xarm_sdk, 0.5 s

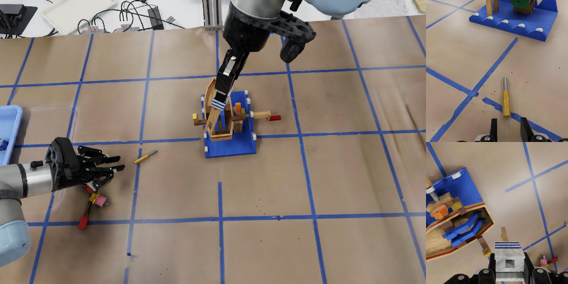R 527 -22 279, -22 30 -93, -88 34 32, 31. L 463 278 54, 39 -64 -67, -86 -52 0, 29. Camera 226 -16 698, 41 4 -91, -2 -100 -5
right.set_servo_cartesian([527.4, -21.7, 279.0, 160.8, 10.8, -114.7])
right.set_gripper_position(298)
left.set_servo_cartesian([463.4, 278.5, 54.0, -179.7, -48.0, -59.0])
left.set_gripper_position(281)

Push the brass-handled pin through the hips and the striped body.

right.set_servo_cartesian([561.9, -14.0, 292.4, 174.9, 13.4, -65.1])
right.set_gripper_position(5)
left.set_servo_cartesian([462.5, 277.9, 53.5, -180.1, -48.0, -58.8])
left.set_gripper_position(278)
